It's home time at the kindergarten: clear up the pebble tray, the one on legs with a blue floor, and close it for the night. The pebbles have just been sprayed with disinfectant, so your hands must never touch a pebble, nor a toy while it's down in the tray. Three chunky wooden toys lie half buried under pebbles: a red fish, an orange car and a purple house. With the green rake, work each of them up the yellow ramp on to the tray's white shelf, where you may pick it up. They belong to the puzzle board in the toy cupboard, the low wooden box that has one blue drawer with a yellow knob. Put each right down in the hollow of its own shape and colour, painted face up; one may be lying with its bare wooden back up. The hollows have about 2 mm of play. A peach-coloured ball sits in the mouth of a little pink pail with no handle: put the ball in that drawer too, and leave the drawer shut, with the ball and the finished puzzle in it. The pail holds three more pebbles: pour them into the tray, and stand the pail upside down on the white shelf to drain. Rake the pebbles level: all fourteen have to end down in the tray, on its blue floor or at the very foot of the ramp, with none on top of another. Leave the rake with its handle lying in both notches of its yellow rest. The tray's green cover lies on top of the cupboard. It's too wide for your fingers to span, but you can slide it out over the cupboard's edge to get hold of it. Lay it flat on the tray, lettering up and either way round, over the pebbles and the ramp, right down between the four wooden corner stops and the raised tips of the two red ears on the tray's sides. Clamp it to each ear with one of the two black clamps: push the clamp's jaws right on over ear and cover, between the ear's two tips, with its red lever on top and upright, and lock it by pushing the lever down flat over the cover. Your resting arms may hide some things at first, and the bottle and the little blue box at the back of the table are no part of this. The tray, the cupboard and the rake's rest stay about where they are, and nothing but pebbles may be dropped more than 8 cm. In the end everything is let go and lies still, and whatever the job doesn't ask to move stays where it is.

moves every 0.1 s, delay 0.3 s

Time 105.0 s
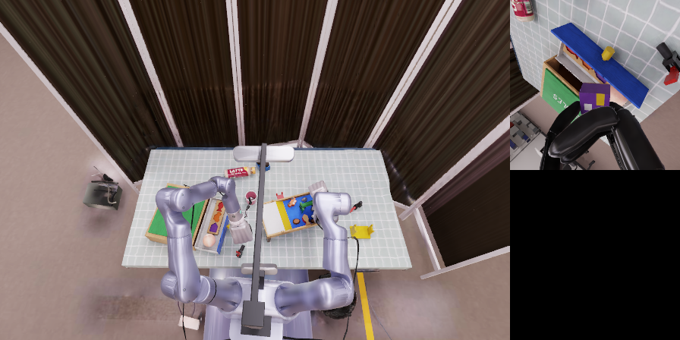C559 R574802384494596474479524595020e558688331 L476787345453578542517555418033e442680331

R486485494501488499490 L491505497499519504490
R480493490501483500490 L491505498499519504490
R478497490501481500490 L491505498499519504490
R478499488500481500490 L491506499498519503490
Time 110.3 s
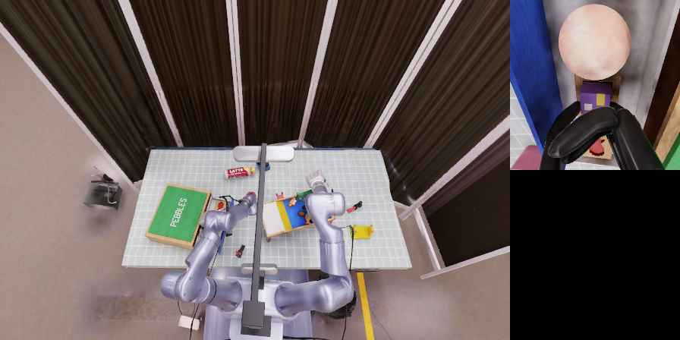C559 R568790392494597475480523595020e551681327 L444827361515597517403511522033e468733334

L500502500
hold
hold
hold
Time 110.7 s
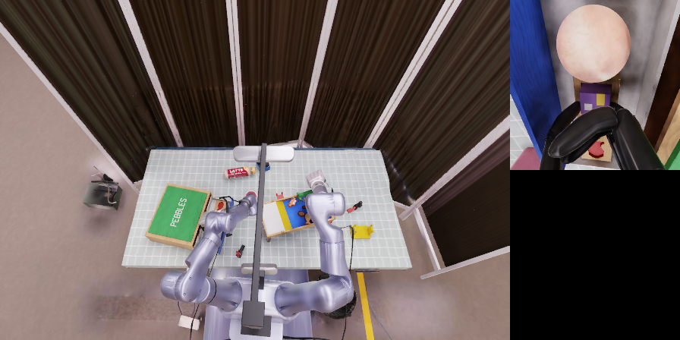C559 R568790392494597475480523595020e551681327 L444828361515597517403511522033e469734333

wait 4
L500501500500500499520
L500500500500500499520
L501500500500500499515
L501499501500500500505
hold
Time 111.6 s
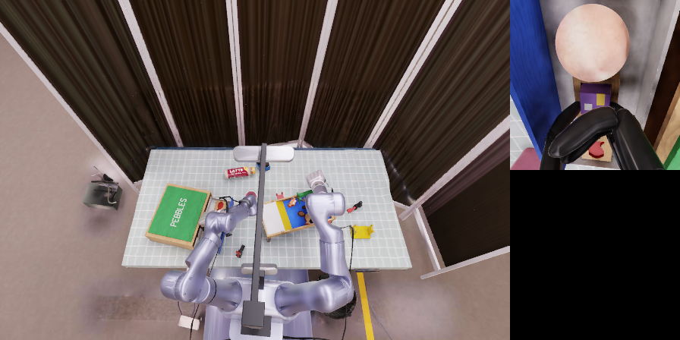C559 R568790392494597475480523595020e551681327 L444828361515597517403511522036e469734333

hold
hold
hold
R499502507500493500490 L500484499
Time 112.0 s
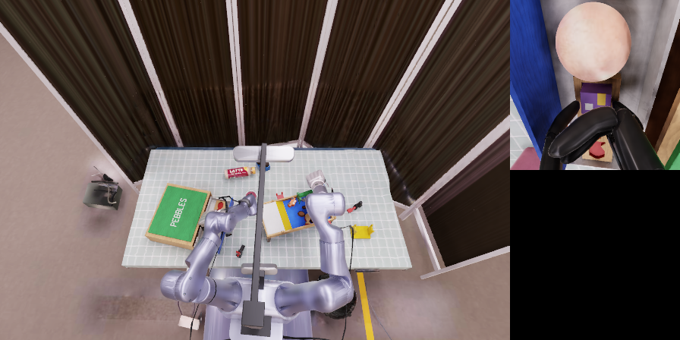C559 R568790392494597475480523595020e552682327 L444828362516597517403512522041e468733334

R498505514500486501490 L500469500
R500503513501488501490 L500472504
R501502513501489501490 L502473504501501499500
R498504517501485501490 L504468503500502499500
R500502514501489500490 L503473507
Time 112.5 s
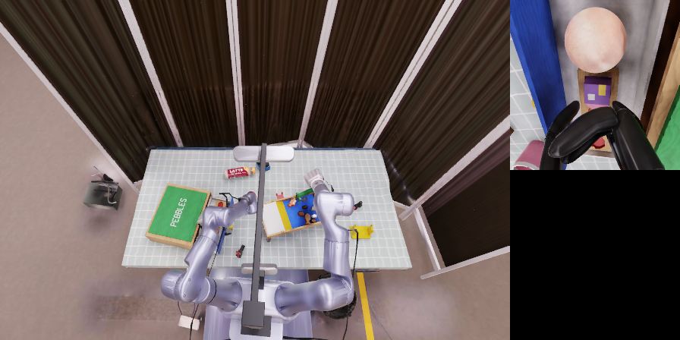C559 R567792395497597475468523592020e559683328 L443821361515598516403511522041e467726336

R502504511501491500490 L505476509500505497500
R499507512501488501490 L508472512499509496500
R502506509501491500490 L507475514501507497500
R504510504501497499490 L509478515500508496500
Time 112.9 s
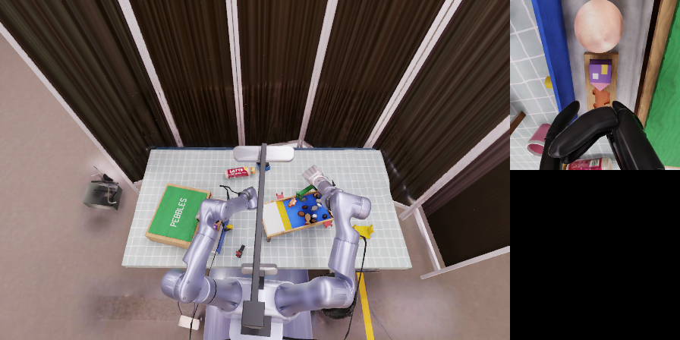C559 R567793400500597475453522585020e572688328 L444810362517597515404512525041e466715337

R499514501 L512475517499512494500
R499513500 L511476519501511495500
R501512500 L512479517500513495505
R501511501 L514478518500516495505
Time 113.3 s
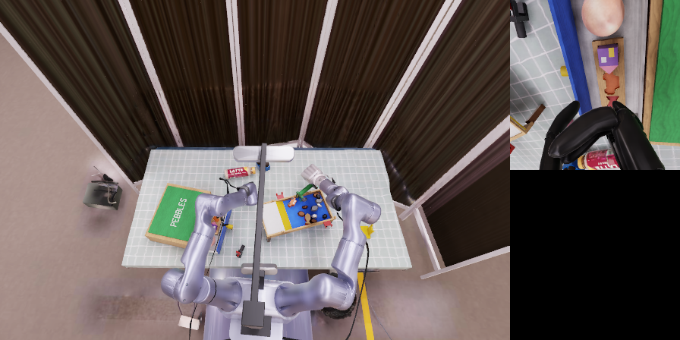C559 R567797403503597477445521581020e580694327 L448801367523597511409518537041e464704337

R497509500 L515480518501517495500
R493506499 L515485512501518496500
R488502497 L514489509502519497500
R484500496 L514490508502519497500
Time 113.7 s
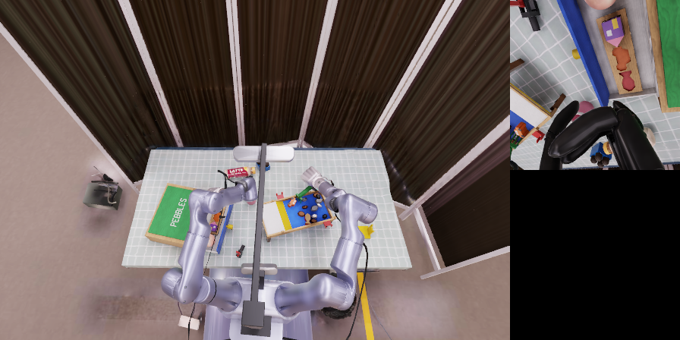C559 R567802403503597476445521581020e579697329 L453792374531595504420524555042e461694336

R483499496 L514492507502519497500
R484499496 L514494506502519497500
R487499492500505500490 L514495504503519498500
R489499489500510500490 L513495504503518498500
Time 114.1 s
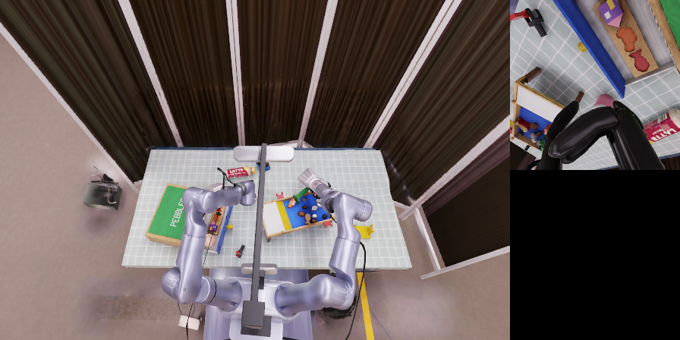C559 R563803402503597477445521581020e574697331 L458788377535594496439526575042e458687333

R491499487500514501490 L512496503502519498500
R493499485500517500490 L512497503503519498500
R493499484500517500490 L512498502503519499500
R490499484501515500490 L511499502502519499500
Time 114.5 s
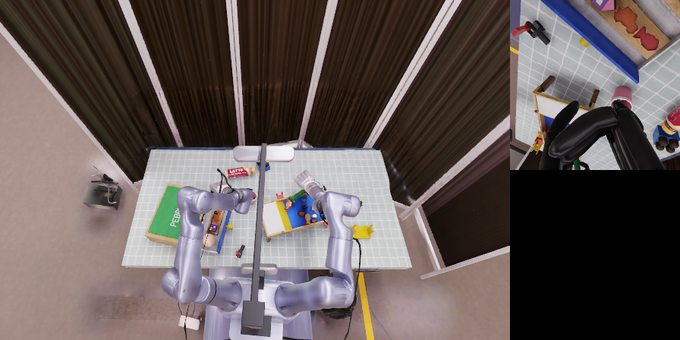C559 R559803398500597476453521586020e564694332 L464786378536593489462525589042e455682331

R489498485501511499490 L511499502503518499500
R487498486500507499490 L511499501503518499500
R486495488 L511500500503519499500
R487493490 L510500500503519499500
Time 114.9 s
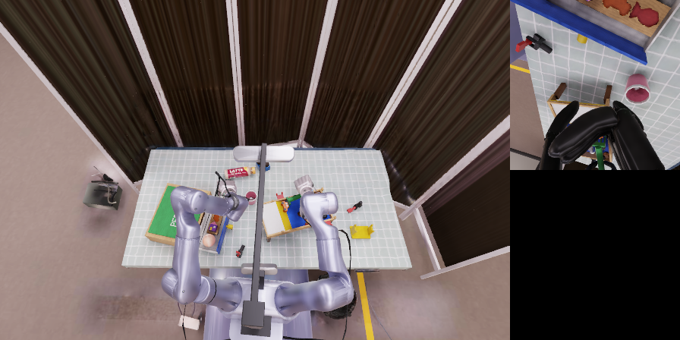C559 R556803392494597477474521594020e548692332 L469786379534592483488522597042e452679330

R487491491 L510501500503519499500
R487491491 L511501500503519499500
R486490491 L511501499503519499500
R486490491 L513501499503519499500
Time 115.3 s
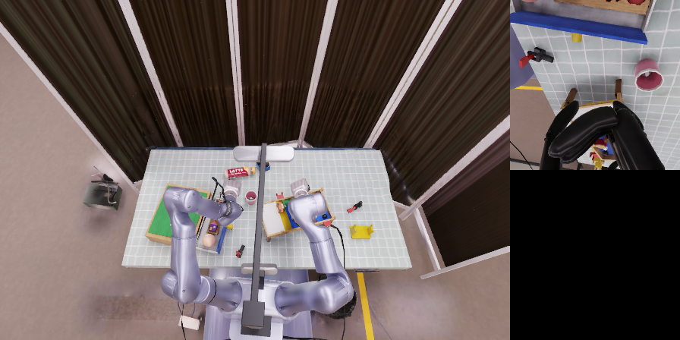C559 R551801387493597477479522595020e539689329 L474786379530593478515518597042e446679330

R486493492 L512502499503519499500
R487496493 L512502499503519499500
R486498493 L511502498503518499500
R486499493 L511502498503518499500
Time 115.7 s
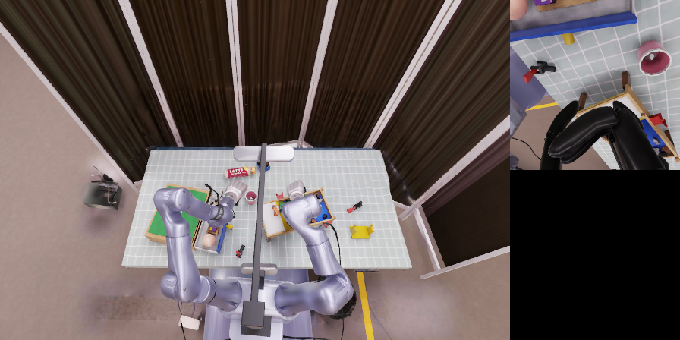C559 R545798383493597477479521595020e533687326 L478787378524594475541514590042e438682332

R493497496 L511501499503519499500e438540498
R499494498 L511501499501517497500e441546493
R514491508500495500490 L512502498500515495500
R525489517501490500490 L512502498501515496500
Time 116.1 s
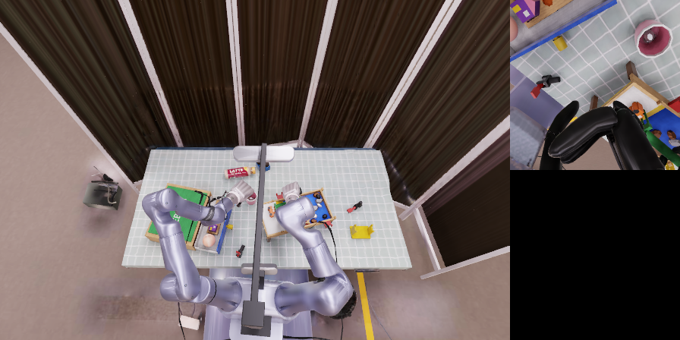C559 R540797380493597477479521595020e530685324 L483789378515595474566510575042e426689333

R525492514501493500490 L508502498501511498500
R524492515501492500490 L508501497500510498500
R525492518500489500490 L509501499502513499500
R529491519500490500490 L509501498501511499500
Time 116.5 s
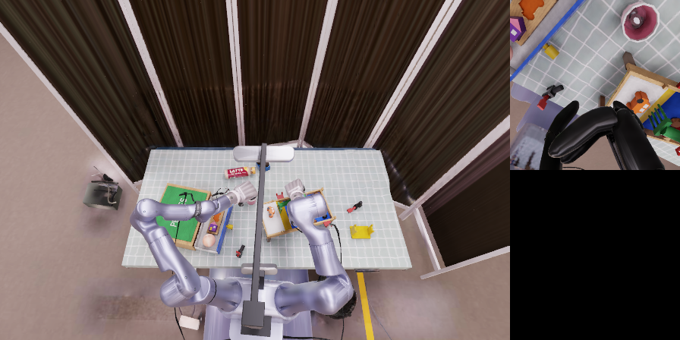C559 R546795383496597476471521593020e540683326 L487789377512596473581506558042e409703330

R528492517500490501490 L508502497501511499500
R526493517501490501490 L508501499502512499500
R526493516501492500490 L507501498501510499500
R518494511500494500490 L506501498501507499500
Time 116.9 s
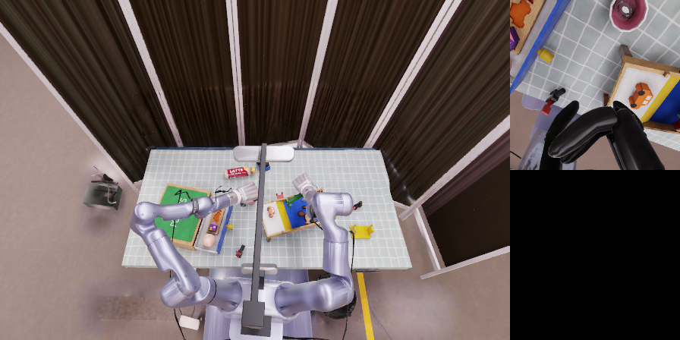C559 R555792390499597476457522587020e558682327 L490790377508596473590505544042e407707329

R510496506500497499490 L508501498501511499500
R504498502 L511502498502517499500
L512502498502518499500
L511502496501515499500
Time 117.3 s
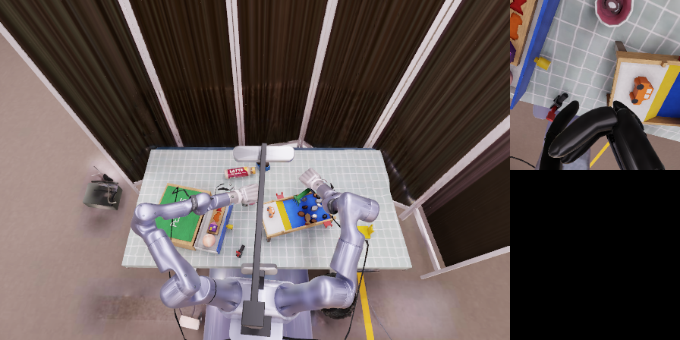C559 R563790395501597476448521582020e574683325 L493791376505597475595503531042e407710330

L508502497501512499500
L508502497501511499500
L508502497502512499500e515496508
L508502497502512500500e517494509
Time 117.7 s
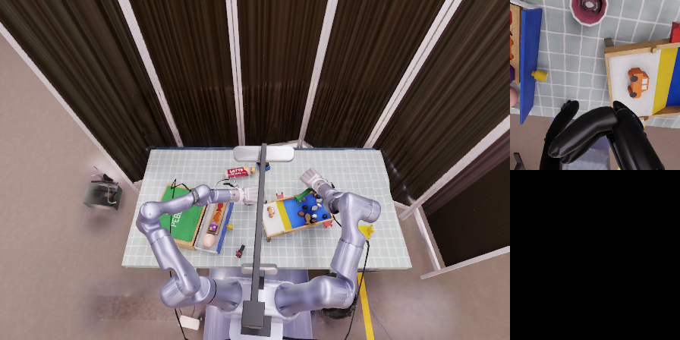C559 R564790395502597476448522582020e575684324 L497791376501597477600501509043e410712332

L506500497499507499500
L503500498500504499500
hold
Le503496501
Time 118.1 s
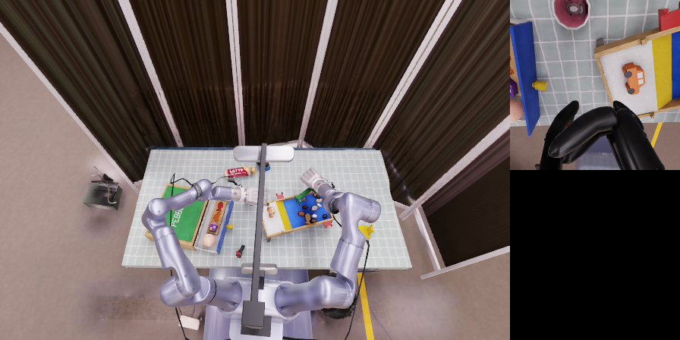C559 R564790395502597476447521582020e575683324 L499792376498598480600500494043e415711335

Le502496501
hold
hold
hold
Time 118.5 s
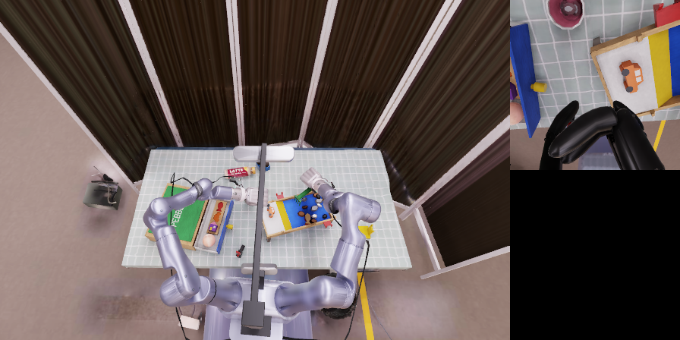C559 R564790395502597476447521582020e575683324 L500793375498598480600500491043e416712335

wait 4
L500501500504504498508
L500503499508508495508
L505506498508510495510
L511507497507511496508e512510506
L520507497506512498505e524505511
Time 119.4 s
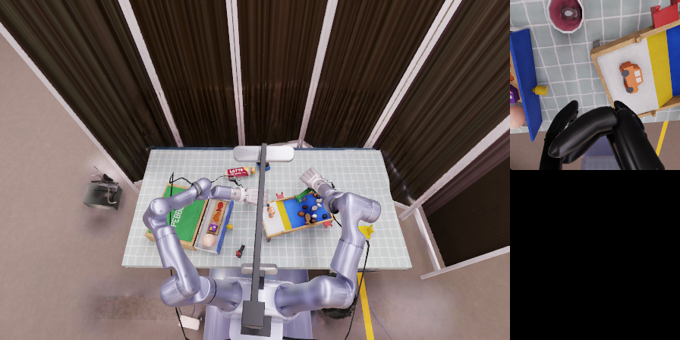C559 R564790395502597476447521582020e575683324 L500792376500599485599498487046e416712335

L523508496503511500500
L520506497503509501500
L515506498502507501500
L513505498502506501500
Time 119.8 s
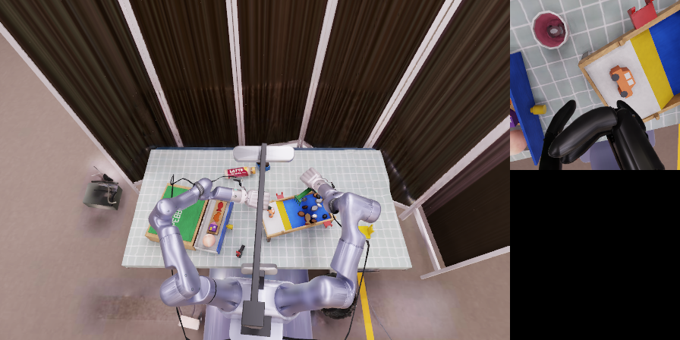C559 R564790395502597476447521582020e575683324 L504795376502600495596496472051e420717337

L512505497501505501500e520499505
L510504498501504500500e519498505
L509503499500503500500
L508504498500504501500
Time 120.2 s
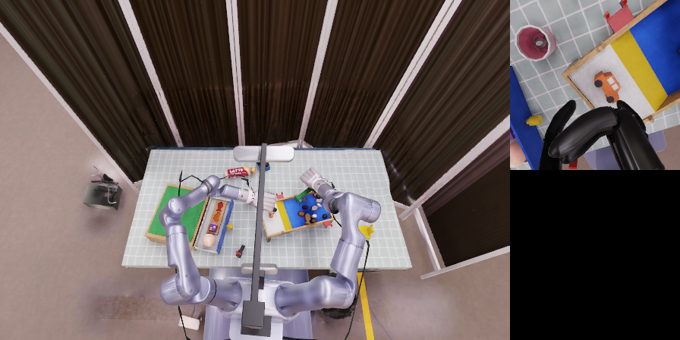C559 R564790395502597476447521582020e575683324 L510796375501600498593499463051e428719339

L508503497501504501500
L508504497501503500500
L505503498
L502502499
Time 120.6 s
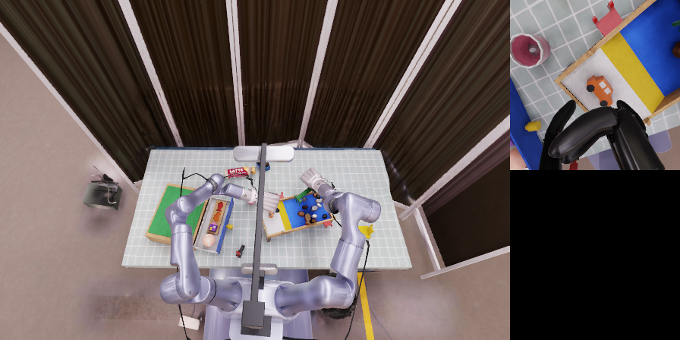C559 R564790395502597476447521582020e575683324 L514797376500600500591500458051e434719341

hold
L501501498
L501501498
hold
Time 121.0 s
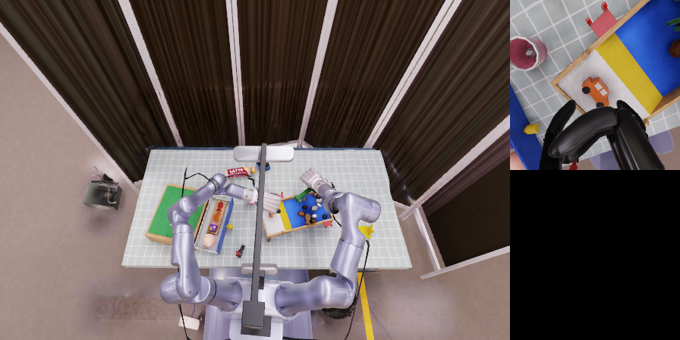C559 R564790395502597476447521582020e575683324 L515798375500600500590500457051e435720341

hold
hold
hold
L500510499
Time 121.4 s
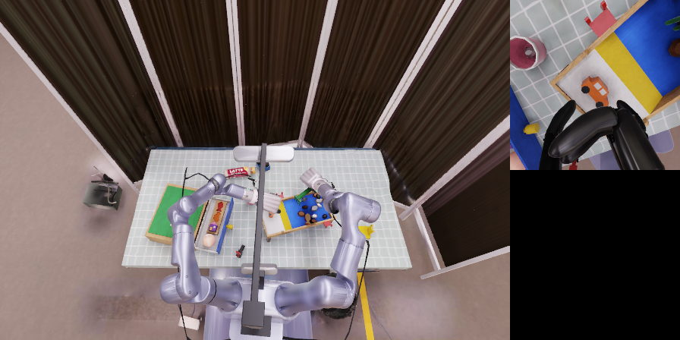C559 R564790395502597476447521582020e575683324 L515798375500600500590500457051e435720341

L500517499
L500516498
L500513499
L500512499
L500511498
L500509498
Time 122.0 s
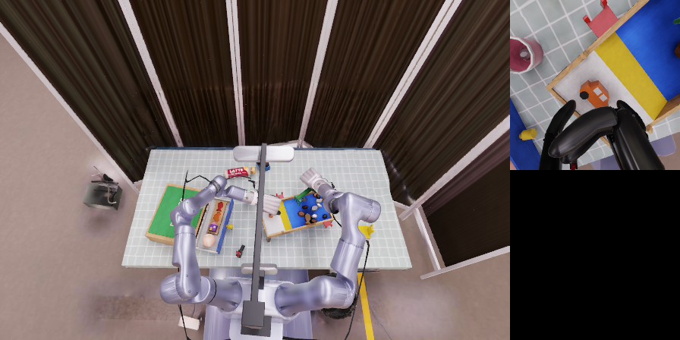C559 R564790395502597476447521582020e575683324 L515803375500600500590500456051e437724341

L499506499
L499506499e506502500
L499507500e507503500
L501508499
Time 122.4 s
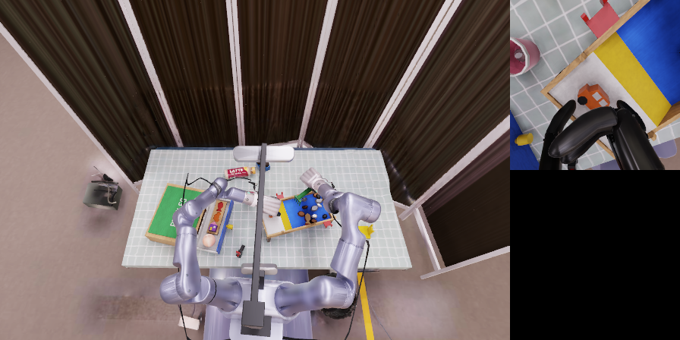C559 R564790395502597476447521582020e575683324 L516807375500600500590500456051e438727340

L501505498
L501502498
hold
L500500500500500500460
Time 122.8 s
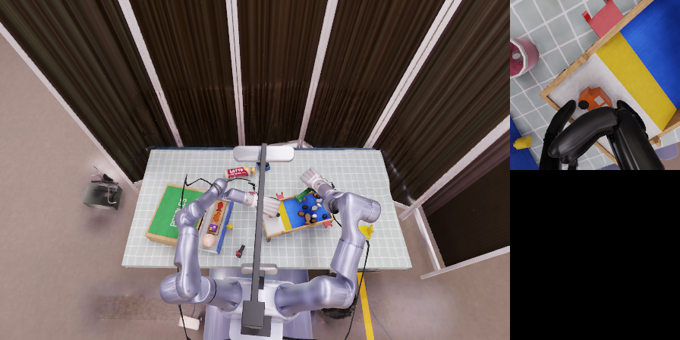C559 R564790395502597476447521582020e575683324 L515809375500600500590500456051e440729340

L500500500500500500460
L500500500500500500464
L500500500500500500464
L500500500500500500464
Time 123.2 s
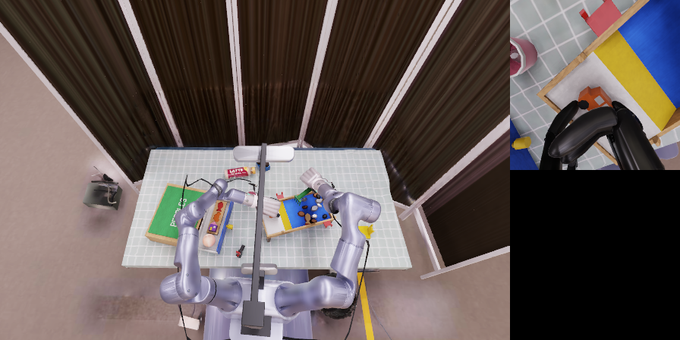C559 R564790395502597476447521582020e575683324 L515809375500600500590500456041e440729340

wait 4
R497502498501493501490 L498486500
R494503496501486501490 L496471500499499501490
R499503496500489500490 L495471503
R501502497500489500490 L484481501499494501490
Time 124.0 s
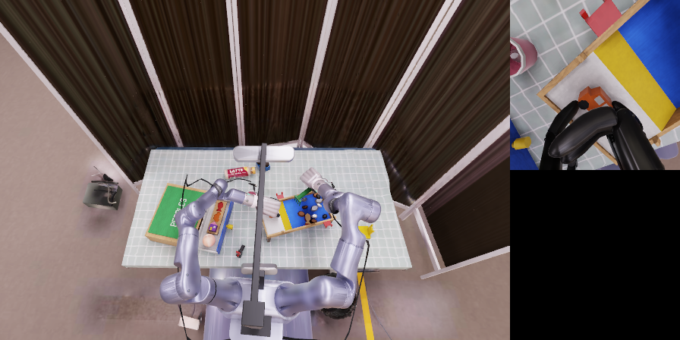C559 R563790395502597476445521581020e576684324 L515809374500600500590500456041e440728340

R497502496500486501490 L471488495496491501490
R501503497501488499490 L471490498496491501490
R501503497501488498490 L471494499496491502490
R496503496500488500490 L468497495495490502490
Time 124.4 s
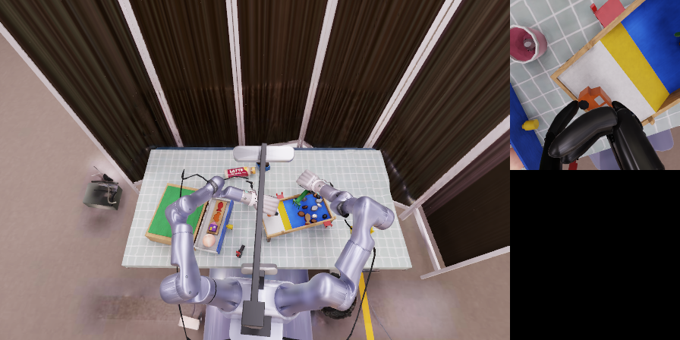C559 R560791393503597477431519570020e586688321 L511800373498600497592500460041e433718340

R496503496501486500490 L462498496495488502490
R496502498501491500490 L474499498497492502490
R496503497500490500490 L475499498497491502490
R494503496500487501490 L470499495496487502490
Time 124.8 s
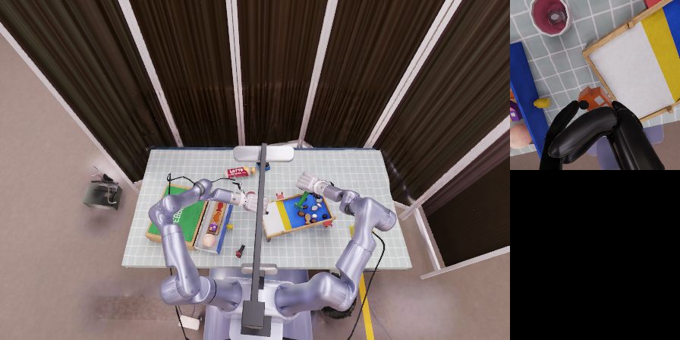C559 R559791391508597478420519557020e588690321 L498798371497599490596500473041e422711338

R496504495500487500490 L469499498497488502490e474493484
R495505494500486501490 L473499499497486501490e474495483
R493506494500483501490 L473500498498483502490
R493510493499484501490 L472501499498481502490
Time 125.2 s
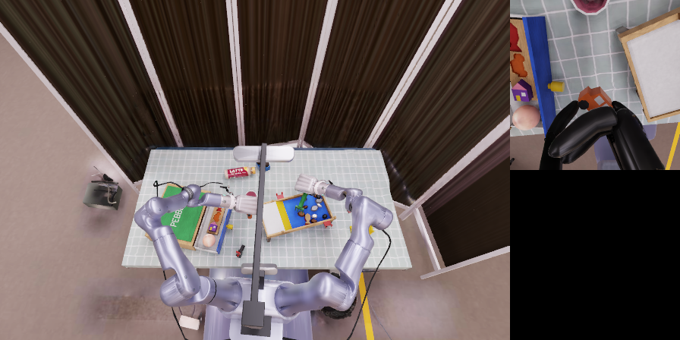C559 R558792390511598481412518544020e587692323 L487798369496599484599502487041e413707333

R495512494499486500490 L475500500498480502490
R498517495499492500490 L479501500499480502490
R499521497 L481501500499480502490e470523470
R500519498 L482502500499480501490
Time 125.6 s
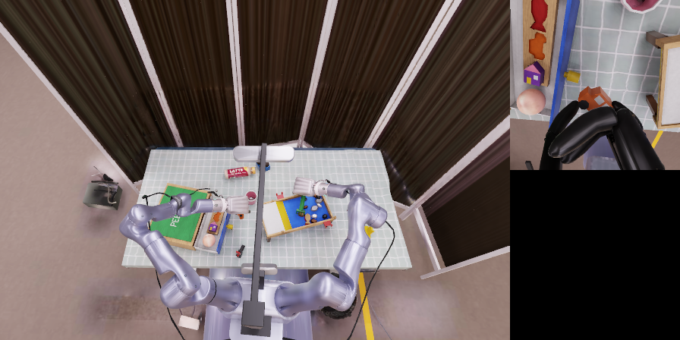C559 R555794389514598484404517524020e585698326 L476798369497598481599505510041e402706325

R500515500 L484502503501481502490
R501508508 L486503501500480502490
R501504513 L487502502501480502490
R499501516501499500490 L488502502501480502490e500538484
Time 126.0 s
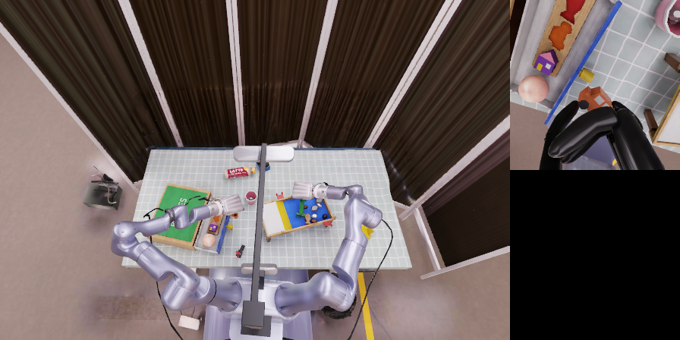C559 R555801388515598484403518519020e585704328 L469799369500598480593508537040e391716314

R498502515500497500490 L488502503501480502490e506533490
R495502516500496500490 L488502505503482503490
R493503516500496500490 L490502503502481502490
R493502515500496500490 L491502503502480502490
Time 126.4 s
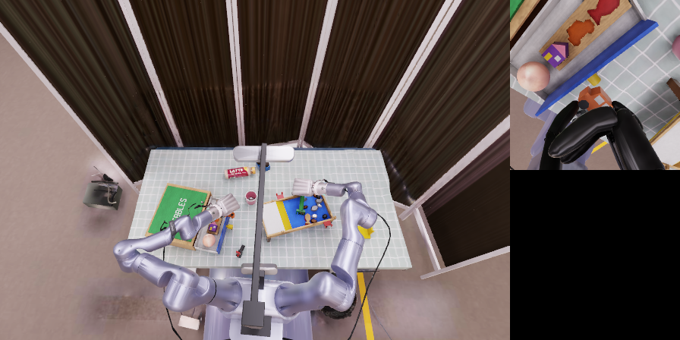C559 R555802393514598484403517519020e583711330 L464801369503598480578510561040e389734305

R494501514500496500490 L492502503502480502490
R499490504500501500490 L492502503499481502490
R501491498 L497501502501489501490
R506480499500505499490 L495499504498490500490e520519501
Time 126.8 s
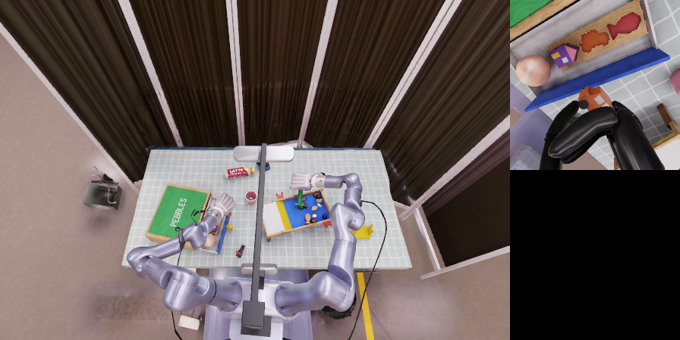C559 R553801401514598485403517516020e579721332 L460802370504599484558511581040e396748303

R503484500500505500490 L497500501498489499490e493453548
R502490503 L498499502501495503490
L493499502507501506490e530365593
R510498500500508500490 L494502501506493504490e545402576
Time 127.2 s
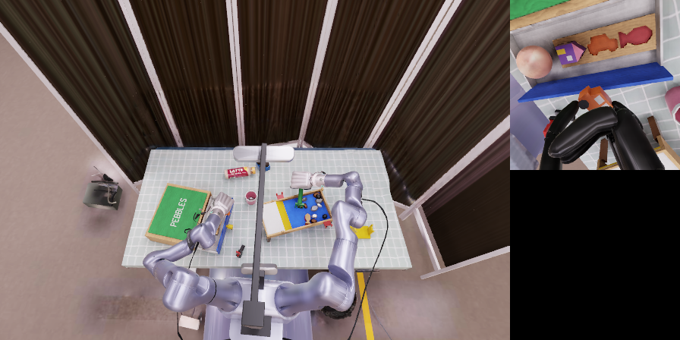C559 R554797400514598483403517518020e579716332 L459803371509598481542514590040e405755306

R520495501500515500490 L480497509508485507490e553438555
R528494503500520500490 L475493516508480509490e548479531
R529495503500520500490 L489499507504482505490
R530498501500520500490 L495504501502481502490
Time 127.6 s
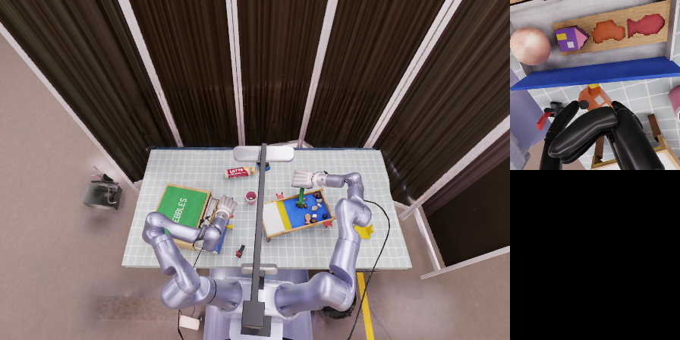C559 R556796400513598483405517525020e581710331 L460805369509598483534513593040e411729330

R531499502500521500490 L495503502502480502490e533507509
R530499501500521500490 L496503501501481502490e533503508
R530499501500520500490 L494503502501482503490
R530499500500521501490 L495505501502481502490
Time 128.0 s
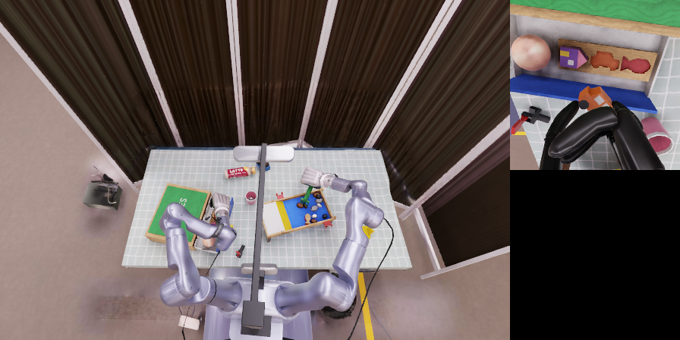C559 R567794401508598480415517550020e586701326 L454804372505600492505508600041e426728338

R530500500500521500490 L496505501502481502490
R529500500499521501490 L496506501501482502490e525504501
R529500500499521501490 L495506501501482501490e525501501
R530500500500521500490 L495507502501483502490
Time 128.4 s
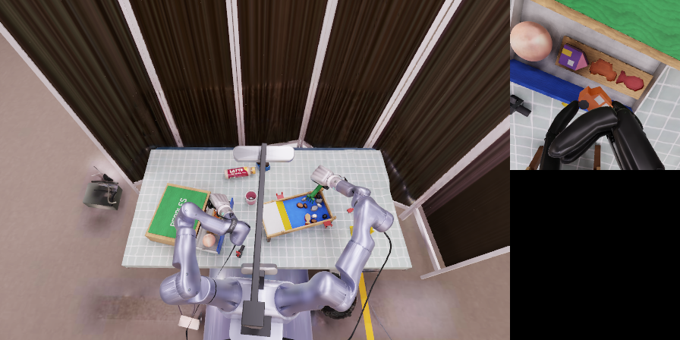C559 R579794401503598479433517572020e590697322 L451806374503600496478505597041e437731339

R528501499499521502490 L496509501501484502490
R526502498499522504490 L497513500501486501490
R527501499500521501490 L497515500501486501490
R516506501500514502490 L499525500501492501490e522512493
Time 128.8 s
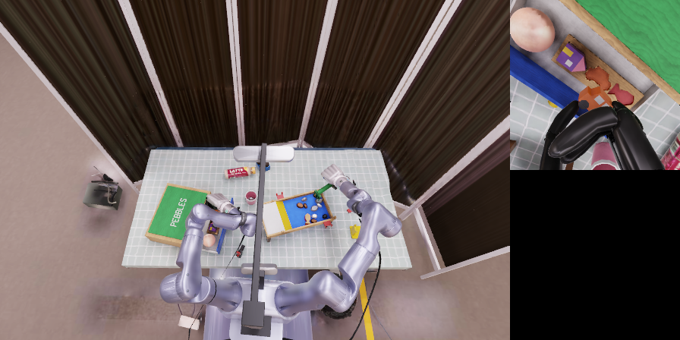C559 R591794402498598480455518588020e594696319 L448809375501600498453502588041e447733339

R507513501500507501490 L502534499500497500490e520515490
R503512499 L502524498
R500510499 L501517499
R498509501 L500518501
